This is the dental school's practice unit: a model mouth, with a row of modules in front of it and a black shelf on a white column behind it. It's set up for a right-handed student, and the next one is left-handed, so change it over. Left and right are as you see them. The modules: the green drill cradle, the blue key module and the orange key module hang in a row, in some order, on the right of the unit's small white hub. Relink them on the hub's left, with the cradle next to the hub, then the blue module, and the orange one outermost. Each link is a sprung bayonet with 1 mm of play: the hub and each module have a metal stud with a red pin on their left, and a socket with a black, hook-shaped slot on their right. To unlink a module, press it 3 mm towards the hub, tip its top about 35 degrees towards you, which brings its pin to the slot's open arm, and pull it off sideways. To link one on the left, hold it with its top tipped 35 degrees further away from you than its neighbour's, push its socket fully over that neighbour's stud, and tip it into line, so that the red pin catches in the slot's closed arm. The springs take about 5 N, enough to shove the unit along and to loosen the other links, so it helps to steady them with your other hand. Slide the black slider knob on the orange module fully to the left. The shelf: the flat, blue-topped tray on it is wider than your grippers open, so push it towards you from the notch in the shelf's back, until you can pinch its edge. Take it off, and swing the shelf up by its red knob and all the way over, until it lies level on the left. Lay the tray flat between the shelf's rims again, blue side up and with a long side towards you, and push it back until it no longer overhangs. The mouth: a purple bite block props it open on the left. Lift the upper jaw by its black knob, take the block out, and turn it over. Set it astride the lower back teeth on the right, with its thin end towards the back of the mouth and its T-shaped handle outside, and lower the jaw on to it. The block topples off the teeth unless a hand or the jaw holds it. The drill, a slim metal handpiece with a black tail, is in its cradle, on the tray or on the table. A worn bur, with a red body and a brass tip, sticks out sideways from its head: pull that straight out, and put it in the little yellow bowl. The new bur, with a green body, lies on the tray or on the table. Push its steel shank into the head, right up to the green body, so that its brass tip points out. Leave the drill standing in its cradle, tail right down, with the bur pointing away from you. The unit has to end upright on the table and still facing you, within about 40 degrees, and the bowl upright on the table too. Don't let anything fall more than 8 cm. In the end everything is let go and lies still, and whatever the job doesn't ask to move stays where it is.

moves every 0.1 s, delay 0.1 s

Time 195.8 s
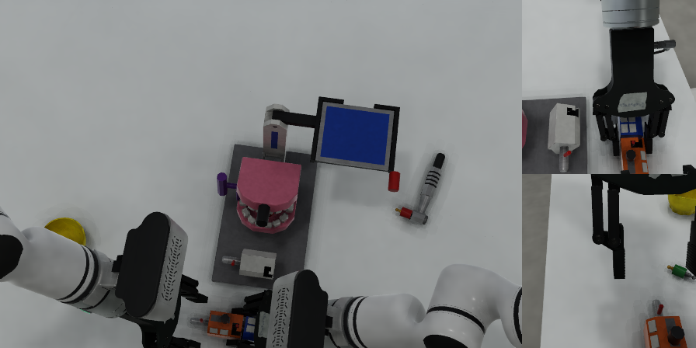C571 R488753287435576509515501599028e580652274 L477735286547588493486499401043e397636271

R500500500500500500516
R500500500500500500516
R500500500500500500514
hold
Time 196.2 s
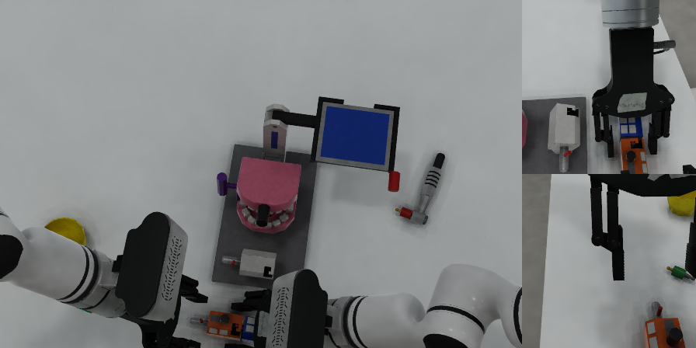C571 R488753287435575509515501599041e580652274 L477735286547588493486499401043e397636271

hold
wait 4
R507492498
R514484497
R520476500502501499500
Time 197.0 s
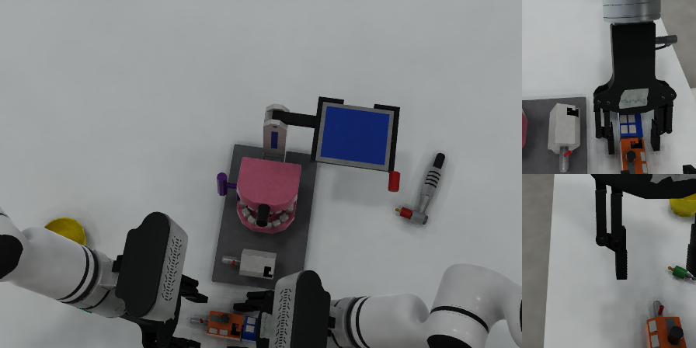C571 R490751287435576509514501599042e582651273 L477735286547588493486499401043e397636271

R522472501504501499500
R514479502
R514478503505500500500 L510504499
R517473505508500499500e525499473 L520508498
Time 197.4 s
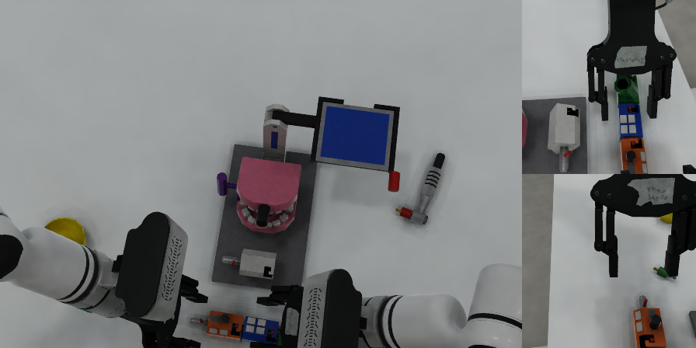C571 R497742287436576513515496599042e594650266 L478735286547588493487499401043e397636272

R518473506508501499500e523499473 L523508495501501499500
R517477506508501499500 L528510495
R519481507510500498500 L533512494
R520484506509500498500 L536512494
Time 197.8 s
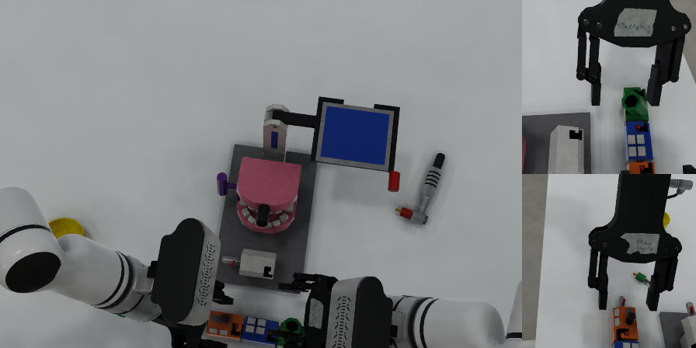C571 R504733290437574522514483598042e603649257 L487739286547588494487500401043e403640275

R514489503506501499500 L524508495500502500500
R515498504507501498500 L519506496
R517503505508500498500 L517507497
R518505505508500498500 L516507496
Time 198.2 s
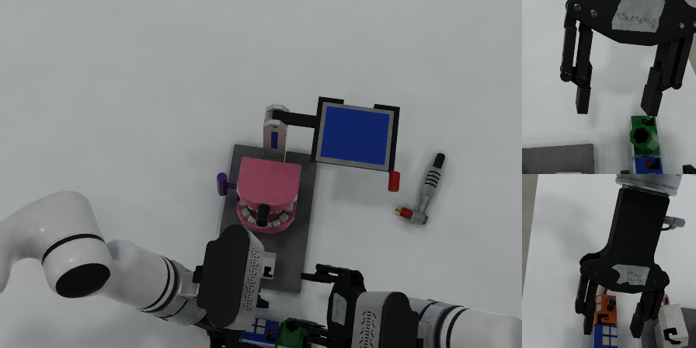C571 R510730292439573531514472595042e607649249 L497742286547588494486501401043e411644279

R515504505506501498500 L512505496
R509503502503501499500 L507503497
R506502502503500500500 L503502498e501506497
R507503502503500499500 L500502499e499506496
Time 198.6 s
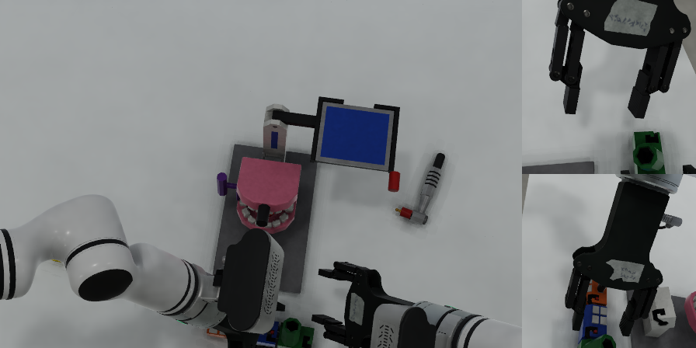C571 R514731294440571536514465593042e609650243 L501743285547588494486501401043e414646280

R509505502503501498500
R508504502503501499500 L500501498
R507504502503500500500
R506504503503500499500
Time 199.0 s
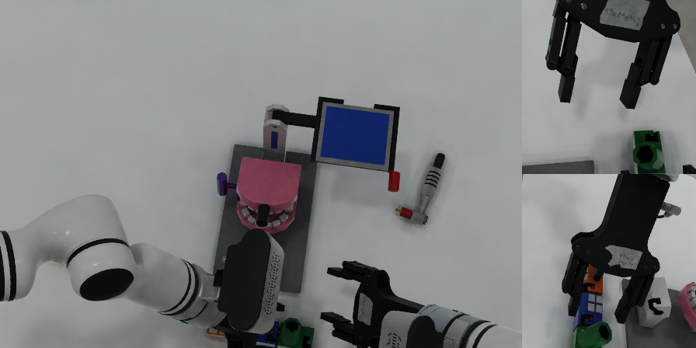C571 R517732295441570540514460591042e610651240 L500743285547588494486500401043e414647279

R505503501
R502501500
hold
hold
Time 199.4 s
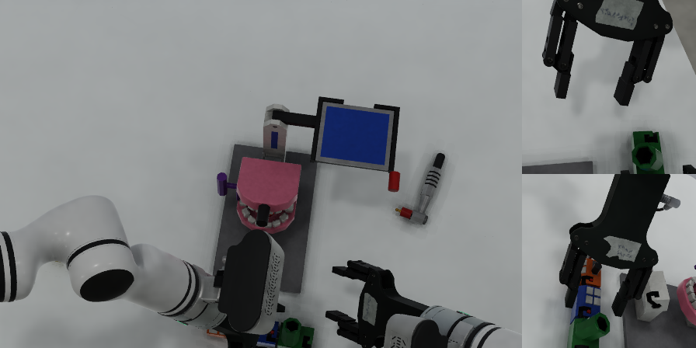C571 R519734295442570541514459590042e610651238 L501743285547588493486500401043e415648279

hold
L503508500500502500500
L505515500500503500500
L505516500499502500500
L504512499
L503509499
